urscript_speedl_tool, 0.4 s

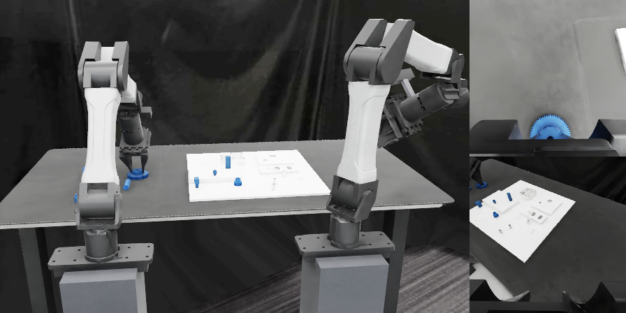R 387 339 1127, -53 58 62, 76 0 65, 47. L -293 472 1294, -1 86 52, 100 0 3, 30. Camera 496, 0 32 95, 100 0 0

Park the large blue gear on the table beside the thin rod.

speedl(in_tool([0.000, 0.000, 0.000, 0.00, 0.00, 0.00]), a=5) # right
rq_move(89) # right
speedl(in_tool([-0.001, -0.001, -0.001, 0.00, 0.00, 0.00]), a=5) # left
rq_move(194) # left
